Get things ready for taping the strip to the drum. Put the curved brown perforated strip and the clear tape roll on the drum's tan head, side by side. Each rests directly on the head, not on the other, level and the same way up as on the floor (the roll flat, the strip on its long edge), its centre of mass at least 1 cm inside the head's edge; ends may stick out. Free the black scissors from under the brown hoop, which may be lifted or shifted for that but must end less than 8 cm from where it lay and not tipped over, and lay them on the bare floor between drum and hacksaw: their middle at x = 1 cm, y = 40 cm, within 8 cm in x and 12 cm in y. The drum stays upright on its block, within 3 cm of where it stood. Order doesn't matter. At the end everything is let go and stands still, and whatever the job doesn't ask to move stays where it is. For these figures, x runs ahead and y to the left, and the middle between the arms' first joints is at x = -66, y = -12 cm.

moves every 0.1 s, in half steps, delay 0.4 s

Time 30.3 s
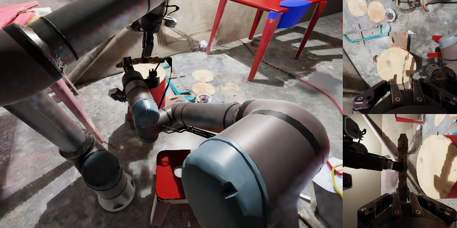C547 R455587402463500593497600499025 L473588407474597496517500401040

L500506500500500500460
L500504500
L500502500500500500473
L500502500500500500488
hold
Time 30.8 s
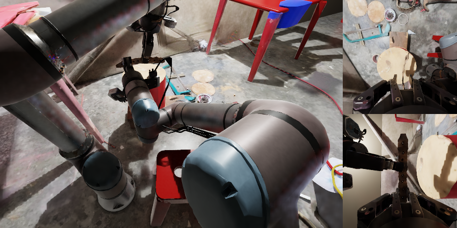C547 R455587402463500593497600499025 L473588407474597496517500401040

hold
R500500500500500500517
R502500499500500500517
R502500499500500500517
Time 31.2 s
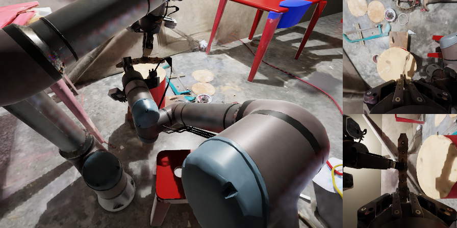C547 R455587402463500593497600499025 L473589407474597496517500401002

R502500499500500500517
R509496479500500500517
R515492459
R537486426
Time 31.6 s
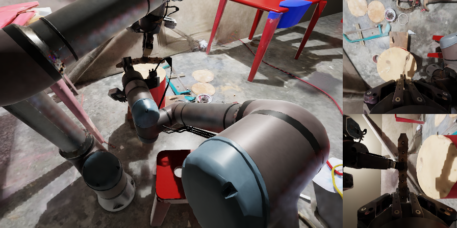C547 R455587402463500593497600499025 L473589407474597496517500401002

R556480397500498500500
R590474380500494500500
R619470371500490500500
R630468376500488500495 L498504501500512500498
